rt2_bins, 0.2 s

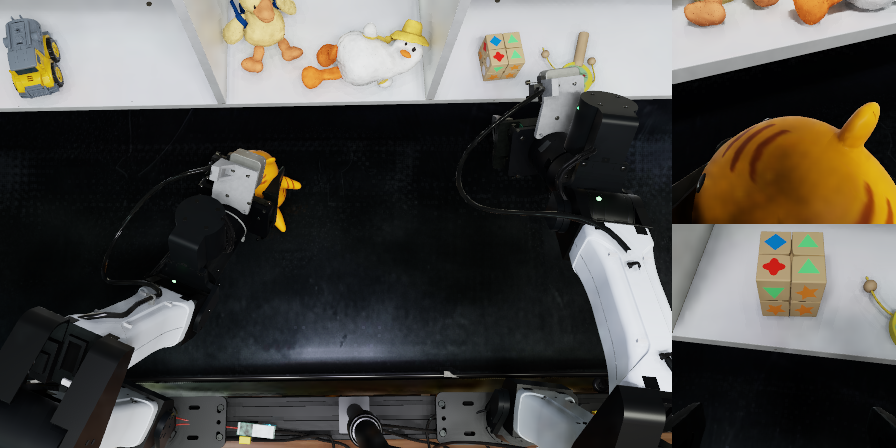R 392 -267 158, 75 9 -66, 11 -99 -1, 76. L 351 97 93, 85 -37 -36, -40 -92 1, 57. Camera 62 1 899, 25 -1 -97, -1 -100 1

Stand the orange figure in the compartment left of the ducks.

0 128 128 128 128 128 128 44 129 130 138 127 127 129 109
